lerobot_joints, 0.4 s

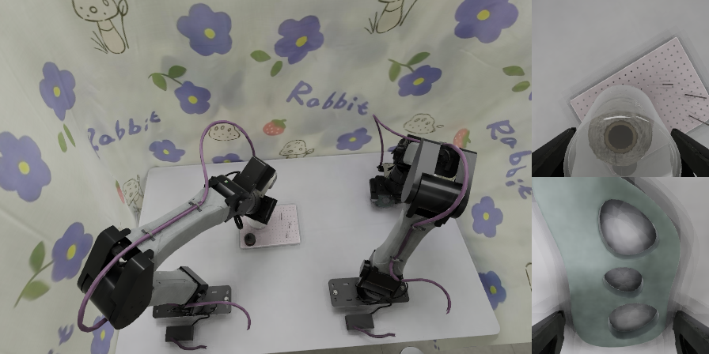R joints -24 108 58 -41 0 -16, 277 -355 13, -1 0 -100, -14 -99 0, 70. L joints -42 73 47 -40 -5 -11, 225 48 132, 36 -21 -91, -50 -87 0, 62. Camera -149 37 898, 52 -2 -86, -6 -100 -1
{"right_j1.pos": -24.5, "right_j2.pos": 108.2, "right_j3.pos": 58.4, "right_j4.pos": -40.6, "right_j5.pos": -0.1, "right_j6.pos": -16.3, "right_grip.pos": 78, "left_j1.pos": -41.9, "left_j2.pos": 73.3, "left_j3.pos": 47.3, "left_j4.pos": -40.2, "left_j5.pos": -4.9, "left_j6.pos": -10.7, "left_grip.pos": 70}

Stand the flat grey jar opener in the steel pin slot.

{"right_j1.pos": -24.6, "right_j2.pos": 108.3, "right_j3.pos": 58.5, "right_j4.pos": -40.0, "right_j5.pos": -0.2, "right_j6.pos": -16.8, "right_grip.pos": 68, "left_j1.pos": -41.3, "left_j2.pos": 75.4, "left_j3.pos": 44.0, "left_j4.pos": -34.6, "left_j5.pos": -4.6, "left_j6.pos": -10.2, "left_grip.pos": 67}
